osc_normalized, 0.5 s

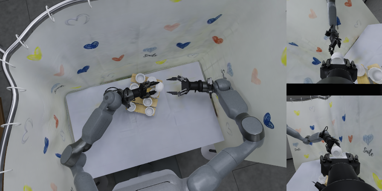R 506 -269 293, 28 96 -5, 95 -28 -8, 76. L 518 -210 289, 9 -93 -34, -56 24 -79, 60. Camera 245 -47 1587, 19 -5 -98, -27 -96 0

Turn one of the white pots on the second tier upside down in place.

[-0.001, 0.011, -0.003, 0.079, 0.043, -0.059, -0.71, 0.000, -0.007, -0.003, -0.067, 0.063, 0.039, -0.19]
